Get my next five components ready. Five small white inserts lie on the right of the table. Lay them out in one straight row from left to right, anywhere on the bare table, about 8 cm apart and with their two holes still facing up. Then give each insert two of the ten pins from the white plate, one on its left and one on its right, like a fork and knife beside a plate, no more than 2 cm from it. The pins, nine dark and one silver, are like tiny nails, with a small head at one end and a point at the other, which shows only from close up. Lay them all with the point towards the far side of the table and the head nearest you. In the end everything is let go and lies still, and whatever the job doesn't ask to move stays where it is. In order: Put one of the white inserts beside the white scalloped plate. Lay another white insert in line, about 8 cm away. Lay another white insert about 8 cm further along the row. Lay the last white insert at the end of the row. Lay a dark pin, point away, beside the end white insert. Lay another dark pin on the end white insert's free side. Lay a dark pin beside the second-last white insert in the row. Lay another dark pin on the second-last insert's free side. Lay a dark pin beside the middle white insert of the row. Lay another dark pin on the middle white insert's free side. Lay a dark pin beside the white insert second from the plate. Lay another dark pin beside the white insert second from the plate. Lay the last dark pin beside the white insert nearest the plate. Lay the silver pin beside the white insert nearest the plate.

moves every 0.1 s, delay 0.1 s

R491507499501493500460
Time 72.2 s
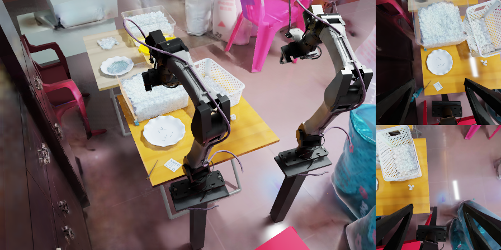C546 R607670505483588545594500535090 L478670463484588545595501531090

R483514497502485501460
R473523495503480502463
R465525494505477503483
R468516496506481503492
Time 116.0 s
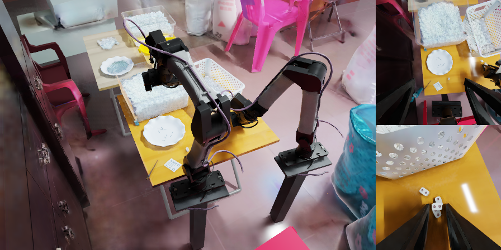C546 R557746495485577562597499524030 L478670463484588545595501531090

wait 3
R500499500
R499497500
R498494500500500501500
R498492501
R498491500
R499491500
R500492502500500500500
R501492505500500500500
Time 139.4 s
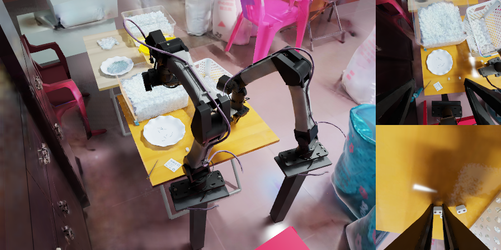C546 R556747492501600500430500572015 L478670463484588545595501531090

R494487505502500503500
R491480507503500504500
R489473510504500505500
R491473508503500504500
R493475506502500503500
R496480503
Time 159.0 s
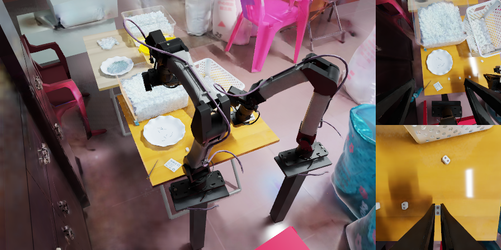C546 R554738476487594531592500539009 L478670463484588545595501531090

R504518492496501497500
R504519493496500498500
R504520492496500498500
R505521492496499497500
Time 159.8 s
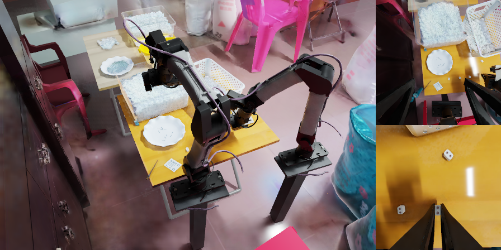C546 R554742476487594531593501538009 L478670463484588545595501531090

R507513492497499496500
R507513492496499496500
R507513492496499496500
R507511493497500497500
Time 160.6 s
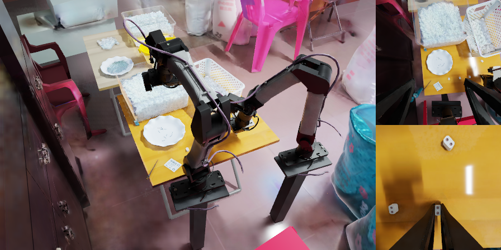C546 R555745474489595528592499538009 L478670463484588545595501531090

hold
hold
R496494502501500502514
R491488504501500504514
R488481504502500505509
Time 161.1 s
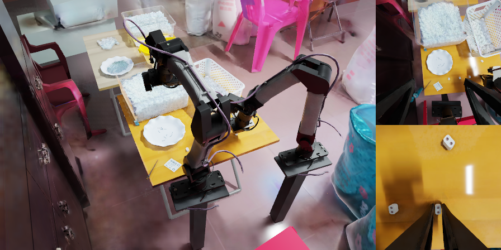C546 R555745474489595528592499538018 L478670463484588545595501531090

R485474506503500507500
R490475505502500505500
R496479502501500502500
R504482503504494500500
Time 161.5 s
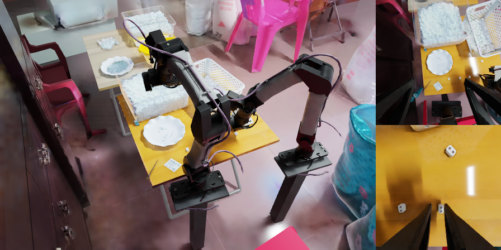C546 R553742475486595529592502538023 L478670463484588545595501531090

R508482505507488500500
R504479514512482504500
R500480521514479506500
R494483532516477508500
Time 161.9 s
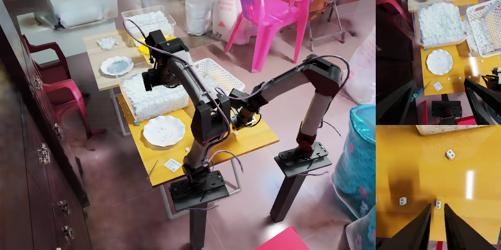C546 R555739475482593531588501548023 L478670463484588545595501531090

R488484537516476510500
R484485539516475512500
R480484540516473514500
R478486539516473516500
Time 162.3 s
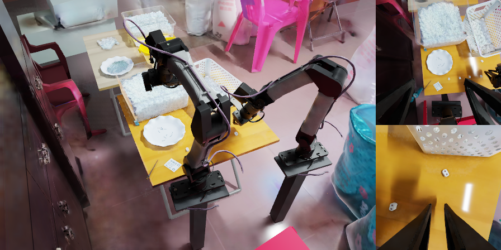C546 R556738485470588536577500563023 L478670463484588545595501531090

R477488535515473516500
R479491525513478513500
R481492519511479512500
R482491517511481512500
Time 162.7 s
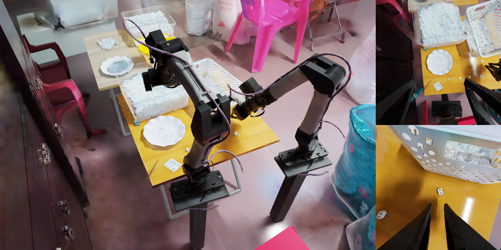C546 R553738494454581537564501577023 L478670463484588545595501531090

R485493517510483512500
R488493513509485511500
R488494510508485510500
R489494509508486511500
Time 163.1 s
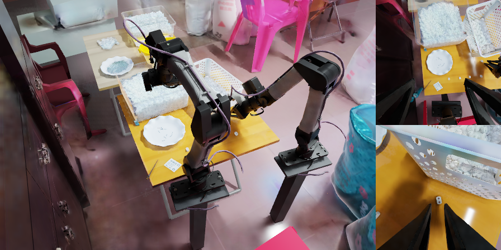C546 R551740498443575534553502585023 L478670463484588545595501531090

R490496508508486511500
R491497507507486511500
R491494506507488510500
R491491505506491508500
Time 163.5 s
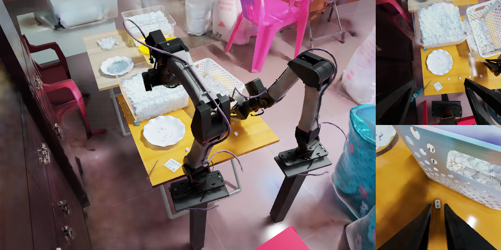C546 R550742500435570530544503590023 L478670463484588545595501531090

R492489504506493506500
R494490503505495505500
R496492504504497504500
R497493504503498503500
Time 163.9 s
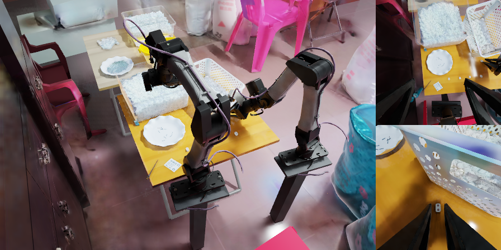C546 R549741500431567528540502592023 L478670463484588545595501531090

R499495503502498502500
R499497501
R499498501
R499498501
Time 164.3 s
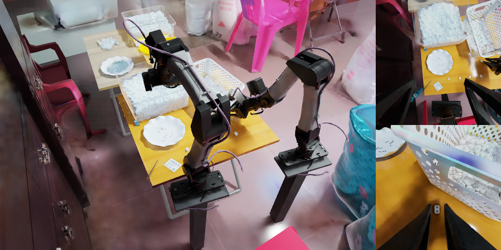C546 R549740501429565528538501593023 L478670463484588545595501531090

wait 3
R501505499
R501509498499500499500
R501511497
R502513496498500499500
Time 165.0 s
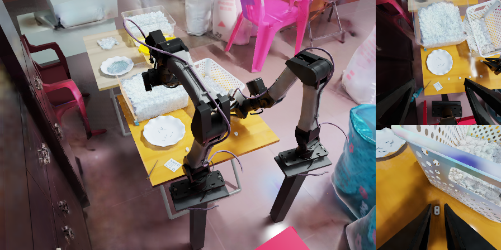C546 R548741501429564528537501593023 L478670463484588545595501531090

R501512496
R501512495499499499500
R501510496
R500509497
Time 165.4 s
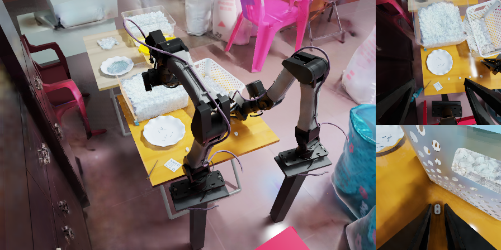C546 R549744500429565527537502593023 L478670463484588545595501531090

R499507499501499501500
R499505500
R499503500
R501503499
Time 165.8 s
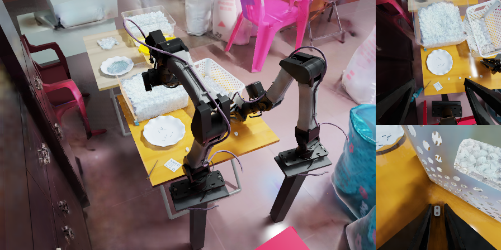C546 R548745501428564527536501593023 L478670463484588545595501531090

R501503499
R501503498
R501504498
R501504498
R501503498
R502504498
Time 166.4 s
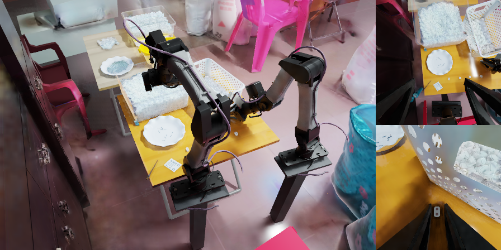C546 R548745501428564527536501593023 L478670463484588545595501531090

R502503498
R502503498
R502503498
R502503498
R502503498
R502503498
R502500499
R501498499
R501498499
R501498499
R501498499500501499495
R501498499500501499495
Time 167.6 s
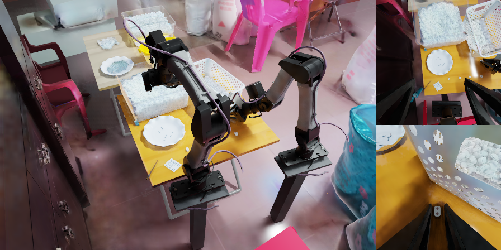C546 R548745501428564527536501593022 L478670463484588545595501531090

R501498500500501500495
R501498501501501500495
R501497502501501500495
R500497502501501500495
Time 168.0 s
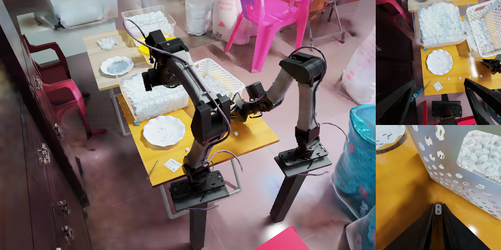C546 R548745500429565527536501593015 L478670463484588545595501531090

R499496503501501501495
R497494504502500502495
R497494503502500502495
R497494503502499502495
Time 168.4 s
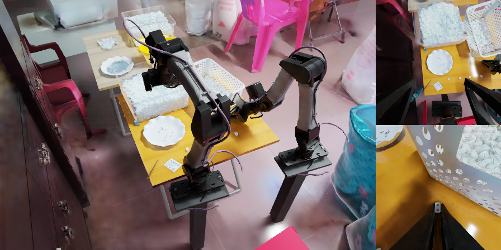C546 R549746500430566527537502593009 L478670463484588545595501531090

R497495503502499502495
R497496503502499502508
R497497502
R497497501
